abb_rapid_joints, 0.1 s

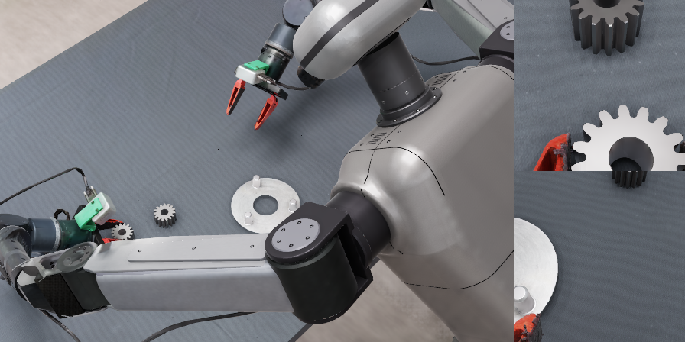R joints 20 140 -90 38 -46 -76, 444 -101 117, -12 82 -56, 99 14 0, 59. L joints -14 152 -139 -51 78 115, 464 223 25, -26 -78 -56, -95 31 0, 42. Camera -291 652 1247, 43 -46 -78, -73 -68 0
T_ROB_R: MoveAbsJ [19.9,140.4,-90.4,38.4,-45.7,-75.5], vmax, fine, tool0;
T_ROB_R: g_MoveTo 59.0;
T_ROB_L: MoveAbsJ [-14.2,152.1,-139.4,-50.7,77.8,115.1], vmax, fine, tool0;
T_ROB_L: g_MoveTo 41.8;

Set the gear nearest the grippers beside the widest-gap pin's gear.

T_ROB_R: g_MoveTo 60.4;
T_ROB_L: MoveAbsJ [-13.9,152.3,-139.8,-50.6,77.3,114.9], vmax, fine, tool0;
T_ROB_L: g_MoveTo 0.0;
